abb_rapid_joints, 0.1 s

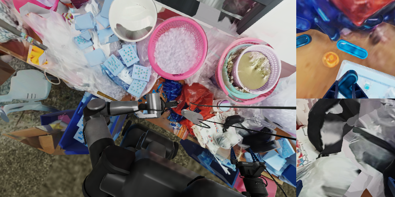R joints 25 -16 -49 -107 95 -73 17, 236 -427 153, 76 27 -60, 35 -94 2, 101. L joints -27 44 -51 -115 -140 -76 -95, 271 123 54, 13 -18 -98, -82 -57 0, 14. Camera 228 191 993, 6 3 -100, 43 -90 0
T_ROB_R: MoveAbsJ [25.0,-15.6,-48.7,-106.7,95.0,-72.7,16.7], vmax, fine, tool0;
T_ROB_R: g_MoveTo 101.0;
T_ROB_L: MoveAbsJ [-26.6,44.0,-50.9,-114.9,-140.4,-75.8,-95.5], vmax, fine, tool0;
T_ROB_L: g_MoveTo 14.3;

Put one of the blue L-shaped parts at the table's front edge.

T_ROB_L: MoveAbsJ [-29.2,42.4,-56.0,-116.0,-138.3,-75.7,-83.2], vmax, fine, tool0;
T_ROB_L: g_MoveTo 0.0;
